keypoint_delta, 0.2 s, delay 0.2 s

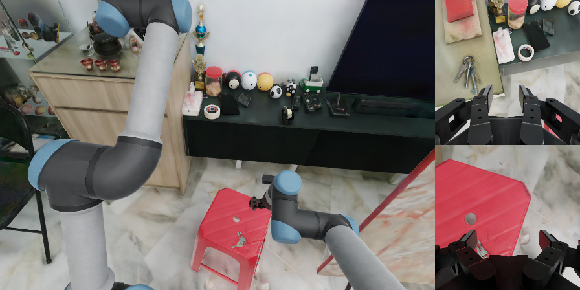R 219 814 413, -1 98 19, 99 3 -13, 85. L -196 352 812, 13 89 44, 96 0 -29, 36. Camera 963, 2 73 68, 100 -3 0

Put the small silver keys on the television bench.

R441562451487496486485492553 L500500500505500499496500501
